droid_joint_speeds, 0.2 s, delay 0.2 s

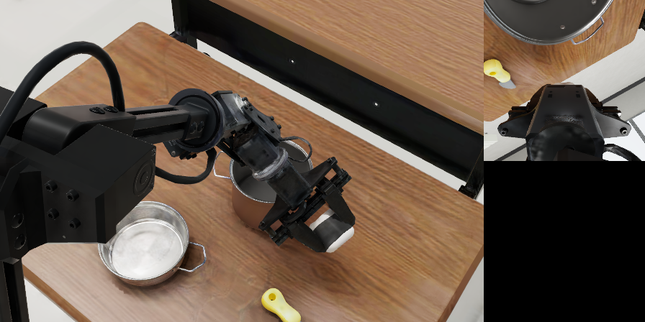R joints 12 16 23 -52 61 -22, 329 -46 92, 14 -69 -71, 87 -26 42, 29. Camera 26 -165 610, 49 37 -79, 61 -80 0

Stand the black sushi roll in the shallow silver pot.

[0.14, -0.46, 0.54, -0.07, -0.55, 0.56, 0.55]
